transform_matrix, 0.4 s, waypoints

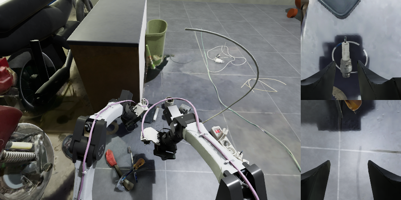R 265 -66 143, -5 49 -87, 100 7 -2, 59. L 485 108 32, 31 -33 -89, -84 -53 -10, 34. Camera -44 -3 821, 68 0 -74, 3 -100 3
right matrix: -0.052 0.997 -0.049 0.265 0.871 0.069 0.486 -0.066 0.488 -0.017 -0.873 0.143; gripper: 0.059
left matrix: 0.438 -0.845 0.308 0.485 -0.785 -0.526 -0.328 0.108 0.439 -0.098 -0.893 0.032; gripper: 0.034

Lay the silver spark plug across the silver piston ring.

right matrix: -0.391 0.895 -0.214 0.274 0.758 0.445 0.477 -0.011 0.522 0.025 -0.852 0.118; gripper: 0.052
left matrix: 0.453 -0.846 0.282 0.479 -0.781 -0.529 -0.333 0.109 0.431 -0.069 -0.900 0.021
